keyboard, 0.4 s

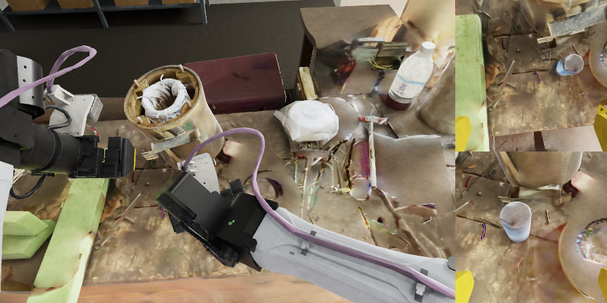R -80 521 277, -23 70 68, 94 0 33, 94. L -251 388 286, 5 87 48, 100 -3 -5, 94. Camera 706, -5 80 60, 100 6 0

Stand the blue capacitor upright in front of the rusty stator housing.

esc
